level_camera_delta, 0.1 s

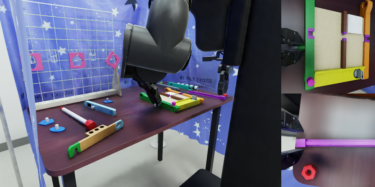R 459 240 864, 0 100 1, 71 0 71, 43. L 79 255 739, 40 87 30, 60 0 -80, 15. Camera 281, 0 27 96, 100 1 0

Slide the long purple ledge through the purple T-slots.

R501505499500500500501 L500500500500500500485
